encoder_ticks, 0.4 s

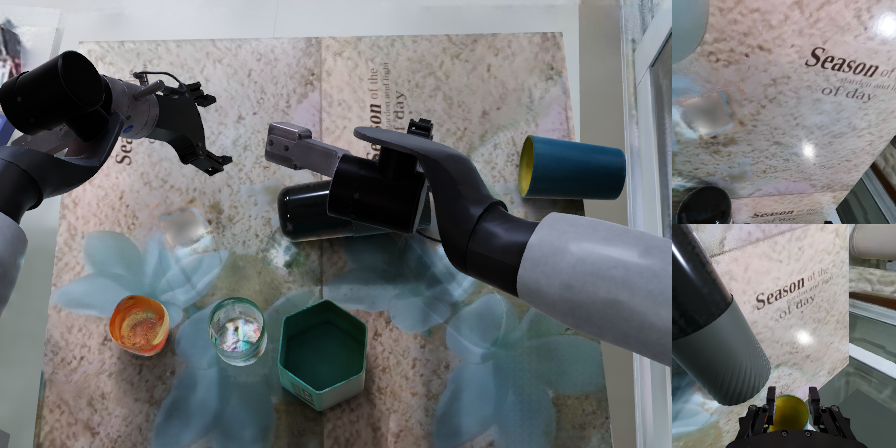R joints 93 3 -118 -65 66 65 -2, 600 -53 123, 56 -22 -80, 77 -20 60, 31. L joints -86 28 112 -41 128 -8 52, 634 191 113, 30 -45 -85, 94 27 18, 70. Camera 121 43 1077, 38 0 -93, 0 -100 0
3105,2087,707,1313,2800,2782,2030,31,1064,2369,3328,1581,3500,1955,2636,70

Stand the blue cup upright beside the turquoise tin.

3075,2022,594,1427,2793,2797,2030,32,1064,2369,3328,1581,3500,1955,2636,71
